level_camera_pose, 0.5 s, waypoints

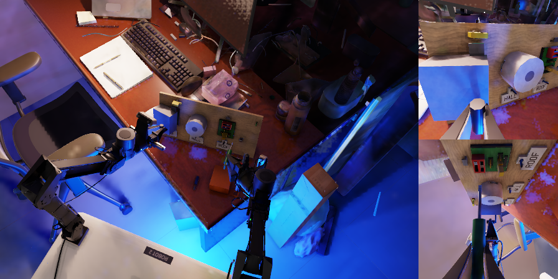R 65 1061 553, -52 22 83, -11 94 -32, 15. L -177 1103 700, 62 30 73, 78 -13 -61, 15. Camera 1244, 0 86 51, 100 0 0
R516765388448522583489594468015 L456776425562530573578487439015

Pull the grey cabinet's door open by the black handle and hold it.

R516765388448521583488594468000 L441776427577527558563481425000
